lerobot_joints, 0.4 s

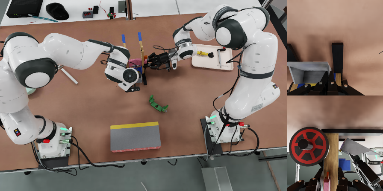R joints 20 32 7 -127 105 116 21, 416 -68 95, -8 96 -26, -100 -8 0, 31. L joints -57 27 -5 -122 63 147 62, 343 27 55, 50 2 -87, -5 100 0, 3. Camera -264 -18 1050, 42 -2 -91, -8 -100 -1
{"right_j1.pos": 20.2, "right_j2.pos": 31.7, "right_j3.pos": 7.3, "right_j4.pos": -126.6, "right_j5.pos": 104.7, "right_j6.pos": 115.8, "right_j7.pos": 21.5, "right_grip.pos": 35, "left_j1.pos": -57.4, "left_j2.pos": 26.6, "left_j3.pos": -4.9, "left_j4.pos": -121.9, "left_j5.pos": 62.5, "left_j6.pos": 147.1, "left_j7.pos": 62.2, "left_grip.pos": 3}

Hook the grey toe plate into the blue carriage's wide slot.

{"right_j1.pos": 20.2, "right_j2.pos": 32.2, "right_j3.pos": 7.3, "right_j4.pos": -126.4, "right_j5.pos": 104.6, "right_j6.pos": 115.7, "right_j7.pos": 21.3, "right_grip.pos": 0, "left_j1.pos": -64.9, "left_j2.pos": 29.1, "left_j3.pos": -1.2, "left_j4.pos": -121.1, "left_j5.pos": 75.1, "left_j6.pos": 140.3, "left_j7.pos": 46.7, "left_grip.pos": 0}
